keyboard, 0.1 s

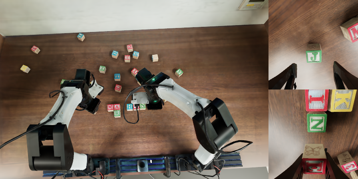R 79 842 253, 1 100 -2, -6 2 100, 29. L -213 840 236, 0 100 0, 90 0 -44, 58. Camera 908, -1 93 36, 100 1 0

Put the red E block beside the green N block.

R> x16
